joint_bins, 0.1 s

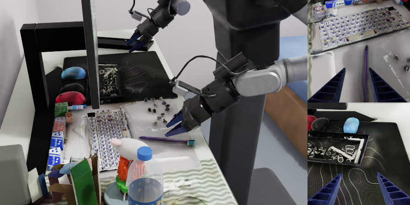R joints 42 -64 -2 -113 -42 3 -75, 278 -450 93, 80 6 -60, 8 -100 0, 70. L joints 43 18 -23 -132 -2 27 90, 235 156 61, 76 -21 -62, -28 -96 -1, 48. Camera 444 1051 688, -16 -85 -50, -98 18 0

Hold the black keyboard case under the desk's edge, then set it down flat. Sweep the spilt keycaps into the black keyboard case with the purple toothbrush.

125 121 133 136 125 120 132 156 126 128 127 130 128 128 128 88
